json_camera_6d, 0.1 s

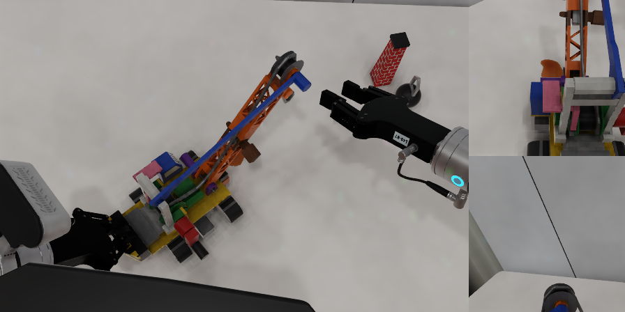R 131 -73 607, -66 -48 58, 75 -36 56, 34. L -150 102 669, 49 -6 87, 63 71 -31, 12. Camera 756, 0 -38 -93
{"right": {"position": [0.131, -0.073, 0.607], "rotation": [0.060, -0.803, -0.592, 0.750, -0.356, 0.558], "gripper": 0.034}, "left": {"position": [-0.150, 0.102, 0.669], "rotation": [0.603, -0.701, -0.380, 0.633, 0.711, -0.307], "gripper": 0.012}}

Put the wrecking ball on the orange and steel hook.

{"right": {"position": [0.177, -0.075, 0.648], "rotation": [0.001, -0.817, -0.577, 0.831, -0.320, 0.455], "gripper": 0.052}, "left": {"position": [-0.150, 0.103, 0.669], "rotation": [0.604, -0.701, -0.380, 0.633, 0.711, -0.306], "gripper": 0.000}}
